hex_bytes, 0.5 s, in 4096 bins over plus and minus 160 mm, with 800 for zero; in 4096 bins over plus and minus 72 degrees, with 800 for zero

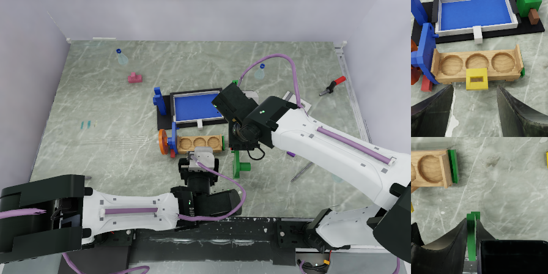R 92 610 235, -3 93 36, 100 4 0, 10. L -19 631 205, -1 26 97, 100 2 0, 52. Camera 720, 0 92 39, 100 0 0

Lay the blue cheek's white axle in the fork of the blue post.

87779886B7E47C7806FFF800800800800800800706
